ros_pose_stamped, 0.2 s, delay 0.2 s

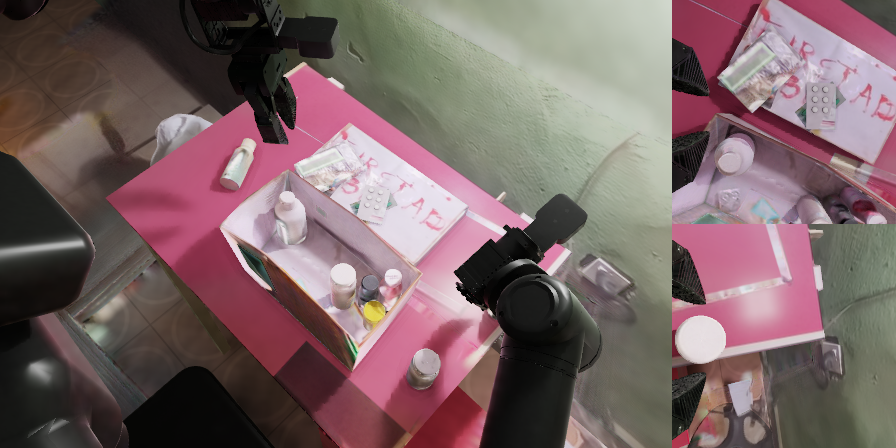R 582 -289 100, 47 -7 -88, -14 -99 0, 59. L 475 128 216, 11 -16 -98, -85 -53 0, 32. Camera 150 -336 876, 34 37 -86, 72 -70 -1
right_pose: {position: {x: 0.5817, y: -0.2887, z: 0.0997}, orientation: {x: 0.967, y: -0.067, z: 0.245, w: 0.017}}
right_gripper: {position: 0.0592}
left_pose: {position: {x: 0.4754, y: 0.1282, z: 0.2159}, orientation: {x: 0.870, y: -0.483, z: 0.087, w: 0.046}}
left_gripper: {position: 0.0317}

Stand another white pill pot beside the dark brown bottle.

right_pose: {position: {x: 0.5815, y: -0.2888, z: 0.0993}, orientation: {x: 0.967, y: -0.067, z: 0.245, w: 0.017}}
right_gripper: {position: 0.0184}
left_pose: {position: {x: 0.4754, y: 0.1282, z: 0.2159}, orientation: {x: 0.870, y: -0.483, z: 0.086, w: 0.046}}
left_gripper: {position: 0.0311}
